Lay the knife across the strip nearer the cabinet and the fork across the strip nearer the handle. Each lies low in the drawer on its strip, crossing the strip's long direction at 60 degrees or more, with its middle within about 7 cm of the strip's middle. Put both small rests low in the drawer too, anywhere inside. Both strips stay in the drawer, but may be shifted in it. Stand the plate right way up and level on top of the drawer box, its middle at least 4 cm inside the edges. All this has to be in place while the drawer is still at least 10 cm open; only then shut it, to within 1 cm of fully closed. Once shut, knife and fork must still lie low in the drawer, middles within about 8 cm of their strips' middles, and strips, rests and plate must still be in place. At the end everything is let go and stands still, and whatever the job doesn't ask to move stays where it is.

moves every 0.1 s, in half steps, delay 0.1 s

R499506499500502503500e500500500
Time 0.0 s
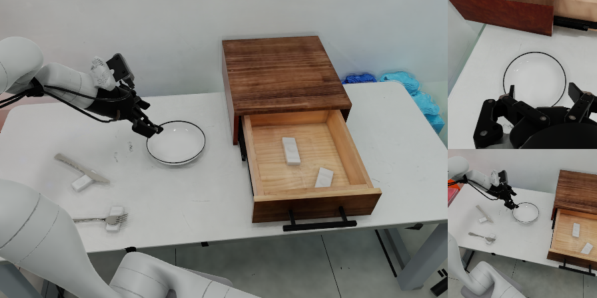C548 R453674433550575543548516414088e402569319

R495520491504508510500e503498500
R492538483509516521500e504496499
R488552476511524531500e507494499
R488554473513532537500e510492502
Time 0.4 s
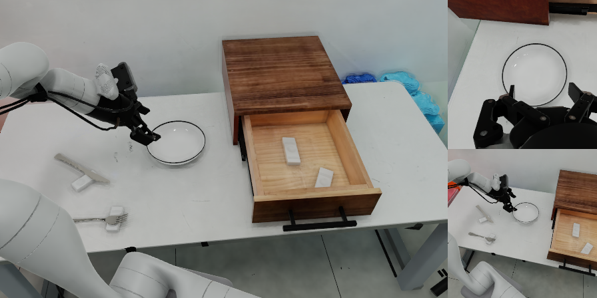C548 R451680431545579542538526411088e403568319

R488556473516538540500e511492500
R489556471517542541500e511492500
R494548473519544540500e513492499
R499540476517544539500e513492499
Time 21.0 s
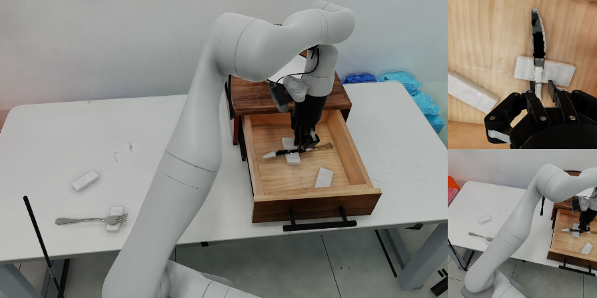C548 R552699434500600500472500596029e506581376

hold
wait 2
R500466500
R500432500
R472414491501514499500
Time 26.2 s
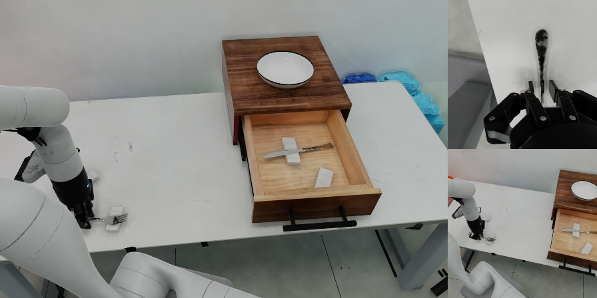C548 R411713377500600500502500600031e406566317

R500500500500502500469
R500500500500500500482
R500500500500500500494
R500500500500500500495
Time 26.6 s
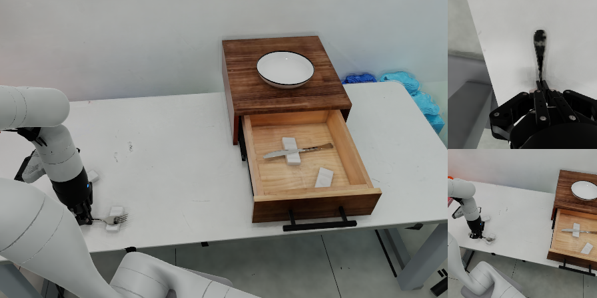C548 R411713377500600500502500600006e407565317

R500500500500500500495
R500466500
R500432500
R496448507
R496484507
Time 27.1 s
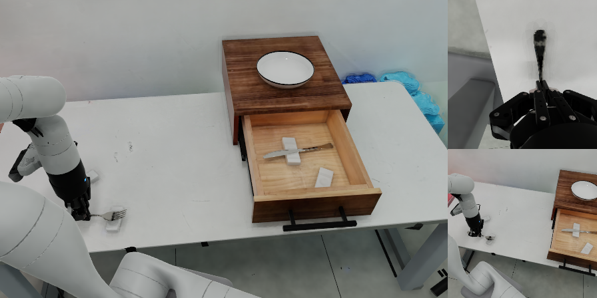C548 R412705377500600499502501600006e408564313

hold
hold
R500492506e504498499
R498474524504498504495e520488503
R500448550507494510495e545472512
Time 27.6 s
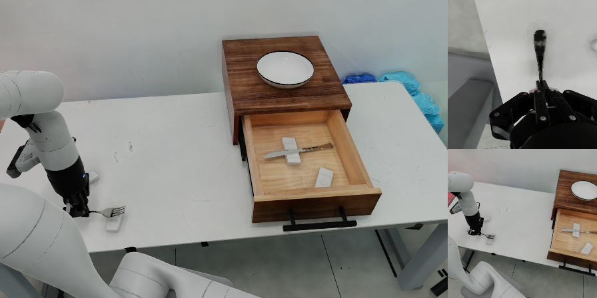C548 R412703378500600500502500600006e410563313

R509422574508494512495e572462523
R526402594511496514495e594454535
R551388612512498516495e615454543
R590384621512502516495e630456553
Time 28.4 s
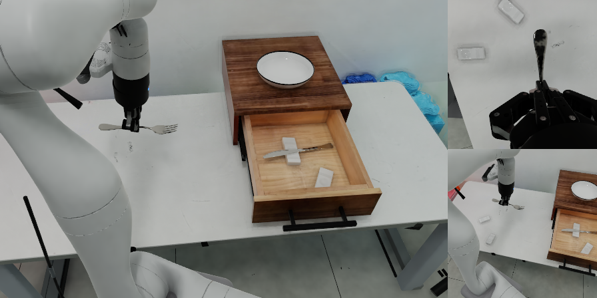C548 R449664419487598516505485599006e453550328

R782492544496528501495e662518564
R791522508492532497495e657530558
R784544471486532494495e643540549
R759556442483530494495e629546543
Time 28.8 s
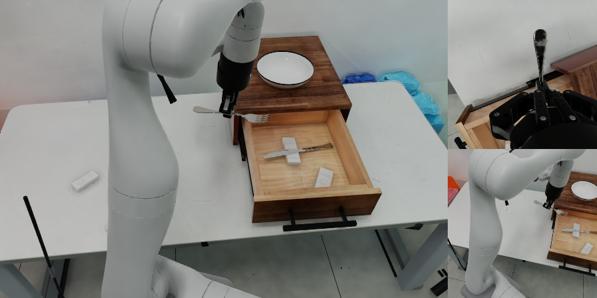C548 R507663425493599515524488596006e484554340

R725560424480528494495e612546534
R679554421482524495495e590542525
R628542434486518497495e563534517
R575526457492510497495e537520509
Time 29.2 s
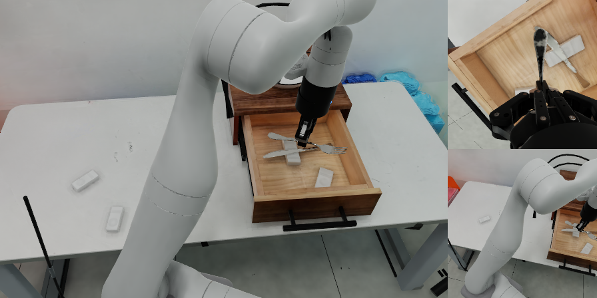C548 R550673410499600503541498591006e505561346

R527512482e514508503
R503502497
hold
hold
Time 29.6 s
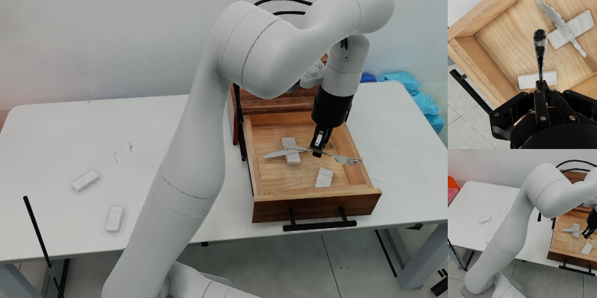C548 R556676406500600500544500590006e509564347

hold
R501512501e504504504
R503544503e511510509
R503580503e518516516
R499604499e525522520
R494608494e526524522
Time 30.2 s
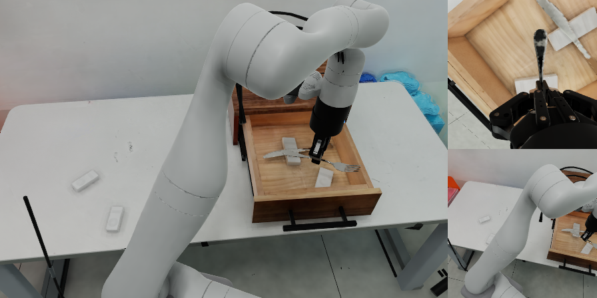C548 R557686407501600501544499590006e510565348

R490592493e522520518
R492560494e515514513
R496526496e507508507
R499506499
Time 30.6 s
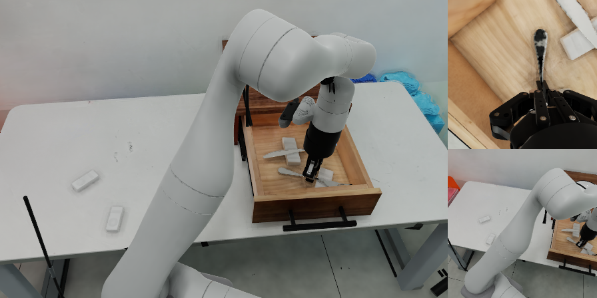C548 R556702406500600500544500590006e514568351

hold
hold
hold
R500500500499500501540
R500500500499500501540
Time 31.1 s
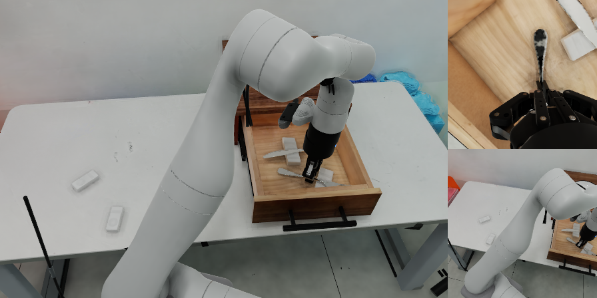C548 R556702406500600500544500590011e514568351

R501502501500500500531
R500502500500500500511
hold
hold
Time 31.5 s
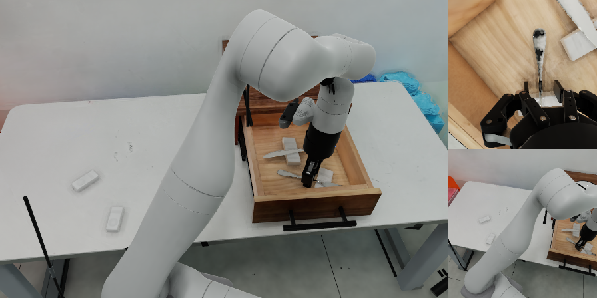C548 R556702406500600500544500590046e514569351

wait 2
R500466500
R500432500
R470414506501486499500
R438414507501472499500
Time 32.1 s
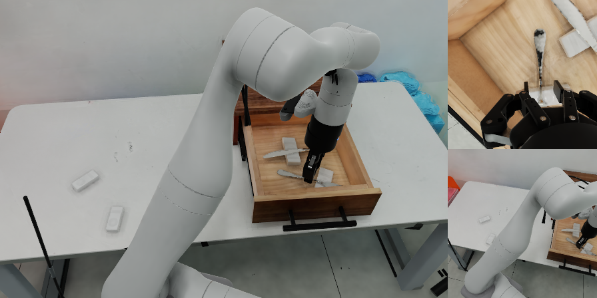C548 R555694406500600499542501591046e512567350

R452446507503480500500
R487480504501494499500
hold
hold
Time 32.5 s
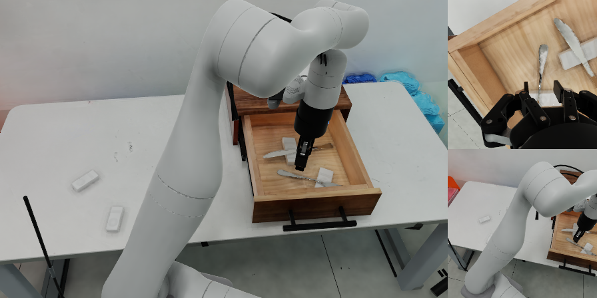C548 R548685407500600500532500595046e507562346

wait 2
R491498505500498500500e496498498
R474492522503494500500e486494502
R445484544507486499500e472490505
R416478566509478497500e456484509
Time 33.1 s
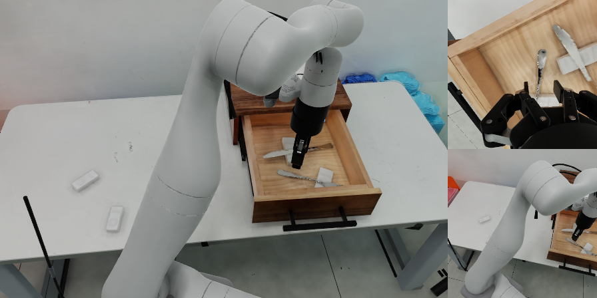C548 R544684410500600501529499596046e505562347

R388472579509472497500e442484514
R362470584509468497500e430482517
R337472581507462496500e420482515
R316478573507458496500e412484515
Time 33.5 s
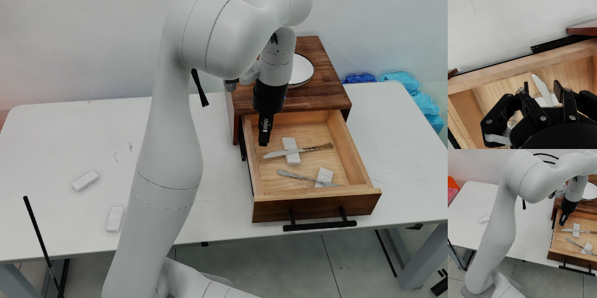C548 R520679426501600507509493599046e493559349

R298486560506456497500e402486513
R288496541504456496500e398490512
R282510520502454496500e395494509
R282522497499454496500e394498507
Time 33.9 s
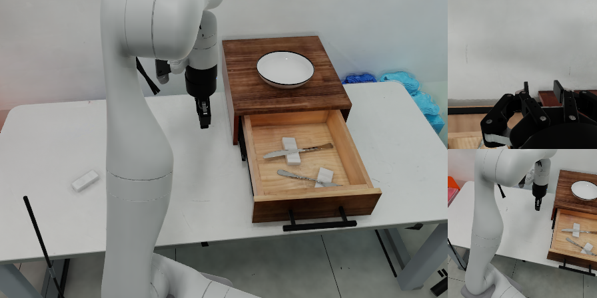C548 R478678437499599511477489597046e474557352

R291534478497456497500e395504506
R303544458496458496500e398508503
R322552443493460496500e405512502
R342554432492462497500e411514502
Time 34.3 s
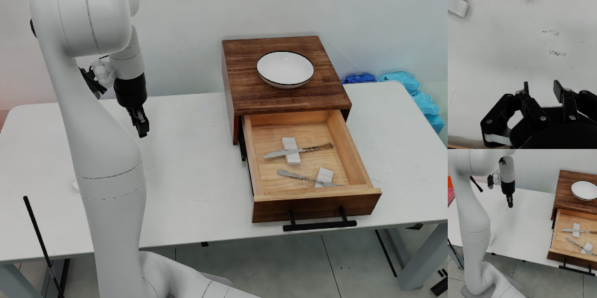C548 R435685431498600508448492585046e454557354

R367554430492468497500e422516499
R394552432493474496500e432516498
R418544440493480496500e445516500
R442534453494484497500e459512500
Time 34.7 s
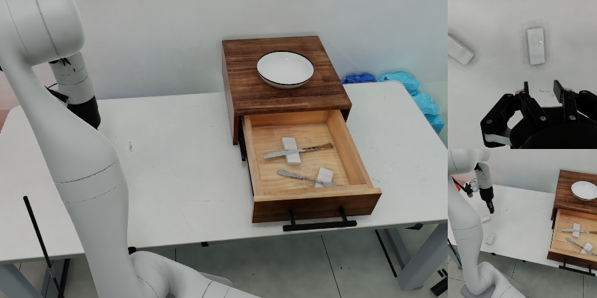C548 R409696418499600502431498572046e439560354

R467520474496490498500e477508499
R489508488e492502500
hold
hold
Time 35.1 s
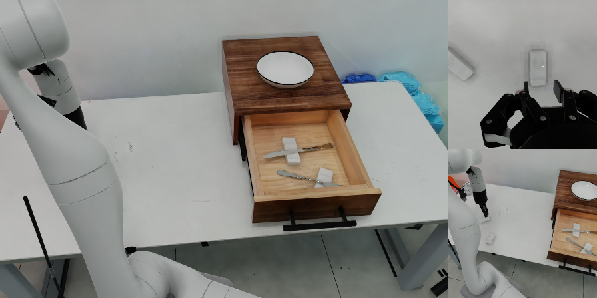C548 R403700413500600499427500568046e434562354

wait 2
R496516498e493504501
R487554493e478514512
R485586481e467522520
R489576477e471520519
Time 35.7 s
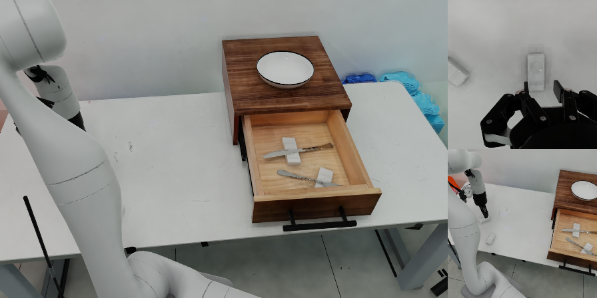C548 R401706412499600501427499568046e432563355

R496536484e487510510
R499508496
hold
hold
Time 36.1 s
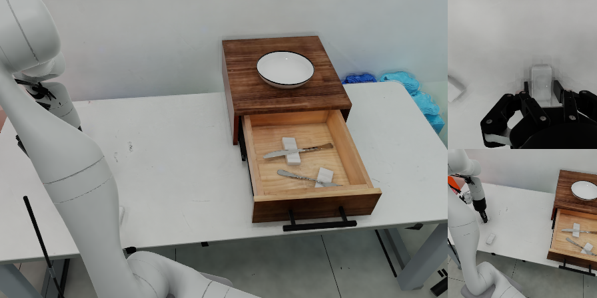C548 R400713410500600500427500568046e429566357

hold
R500500500500498500460
R500500500500498500460
R500500500500500500468
R500500500500500500471
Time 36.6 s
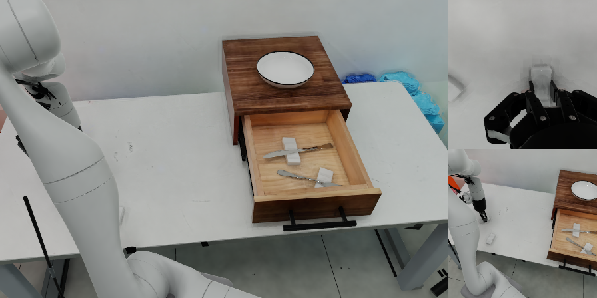C548 R400713410500600500426500568030e429566357

R500500500500500500471
R500500500500500500471
R500466500
R500432500
R498448507
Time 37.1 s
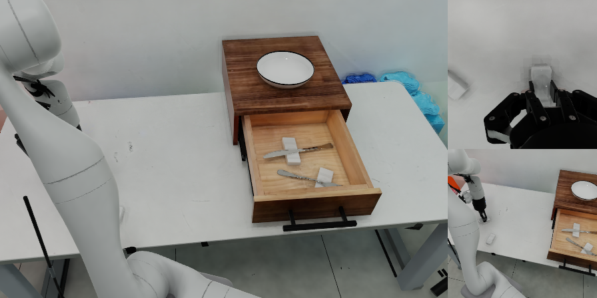C548 R401709409500600499426501568030e430565357

R498480507
hold
hold
R506496506503502500490e502498496
R522488518503508500490e510494496
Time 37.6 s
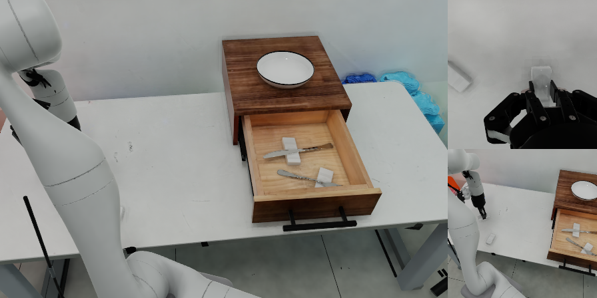C548 R400705410500600500427500568030e432563354

R547474535504518499490e524490496
R572460550507528499490e537486495
R593450560508536500490e548482493
R617442562507542502490e557480493
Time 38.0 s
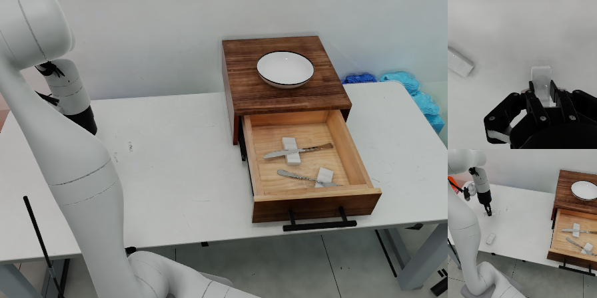C548 R412699418501600503438498578030e437561353

R640438563508548503490e565480490
R660436555508554503490e572480489
R676436543507560502490e578480486
R689440528506562503490e582484485
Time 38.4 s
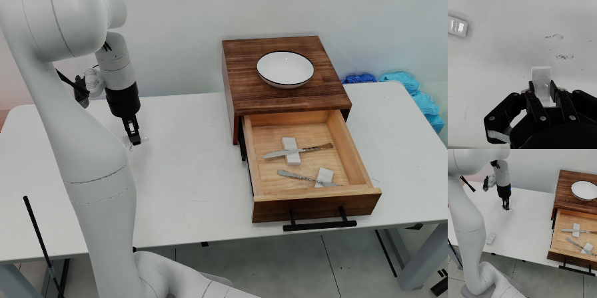C548 R442686429502600508470493595030e450557351

R696448509504564504490e585486482
R701458488503566506490e587490481
R699468468500566506490e585492480
R692476450498564507490e584496481
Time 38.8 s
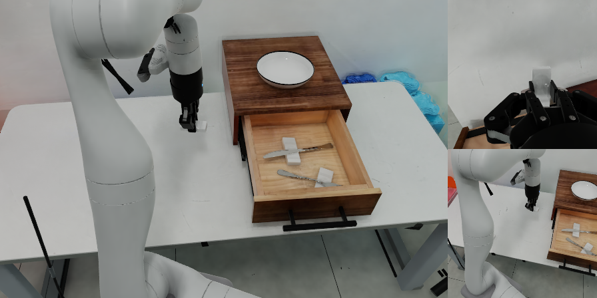C548 R482676430504599509517490598030e466554347

R680486437497562506490e580500479
R663494425496560507490e576502478
R642502420496552507490e570504481
R622506420494548506490e561506480
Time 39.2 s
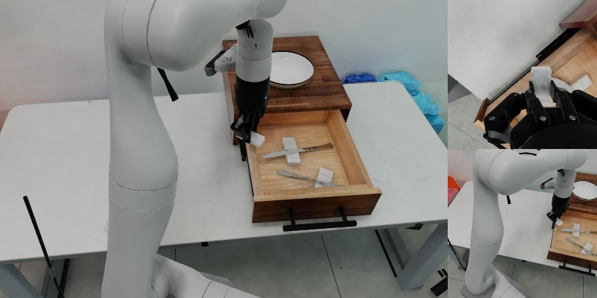C548 R518674416503600505558494581030e482554344

R601508423494542506490e551506484
R578510434496532504490e543506487
R555510450496524504490e531506489
R530506471497514503490e518504496
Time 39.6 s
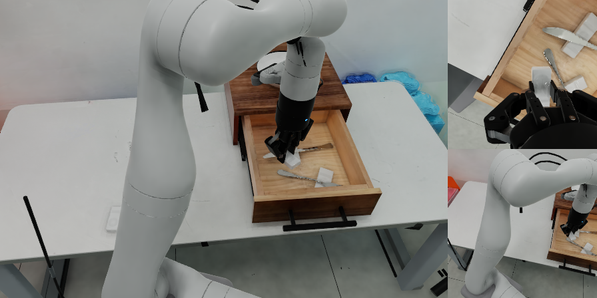C548 R537675401501600501578499562030e492555340

R512502489e507502499
hold
hold
hold
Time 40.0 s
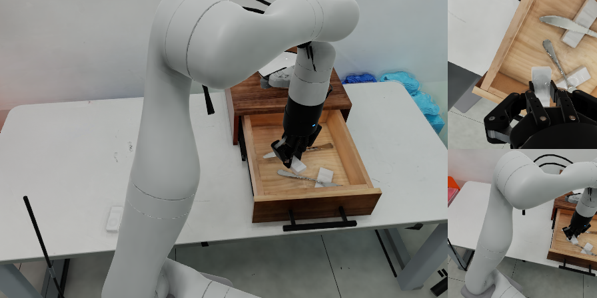C548 R540676399500600500581500559030e494556340

hold
R501512501e504502502
R503544503e512508510
R503582503e522514520
R499608499e529520530
R494612494e532522531
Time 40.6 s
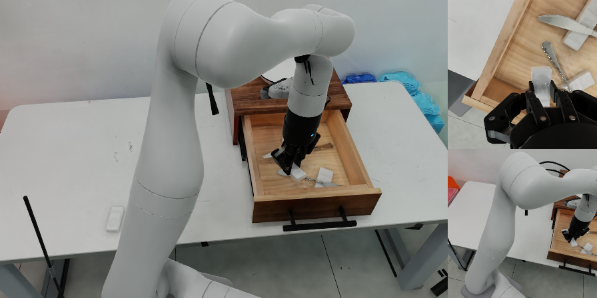C548 R541687400501600501581499559030e496557342

R490596490e528520526
R492562491e518514516
R494526494e507506507
R499506499
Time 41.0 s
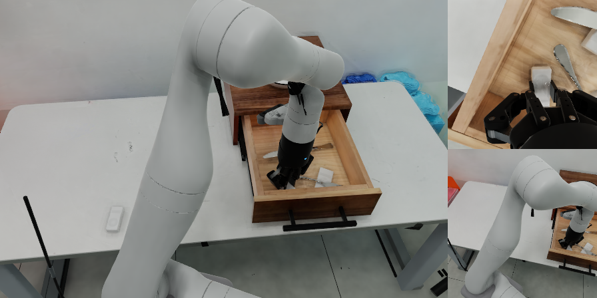C548 R540702399500600500581500559030e501560347

hold
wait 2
R499500501500500500517
R499500501500500500518
R500500500500500500514
